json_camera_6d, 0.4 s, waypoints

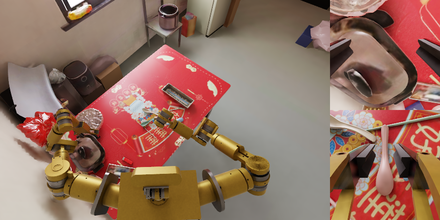R -29 60 1378, 1 -6 100, 100 -1 -1, 29. L -524 188 1242, 1 45 89, 100 -3 0, 91. Camera 1300, -1 -48 -88
{"right": {"position": [-0.029, 0.060, 1.378], "rotation": [-0.011, -0.998, -0.055, 1.000, -0.011, -0.011], "gripper": 0.029}, "left": {"position": [-0.524, 0.188, 1.242], "rotation": [-0.027, -0.893, 0.450, 1.000, -0.030, 0.001], "gripper": 0.091}}

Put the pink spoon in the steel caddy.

{"right": {"position": [-0.029, 0.076, 1.417], "rotation": [-0.012, -0.998, -0.057, 1.000, -0.012, -0.008], "gripper": 0.031}, "left": {"position": [-0.524, 0.188, 1.242], "rotation": [-0.027, -0.892, 0.450, 1.000, -0.029, 0.001], "gripper": 0.091}}
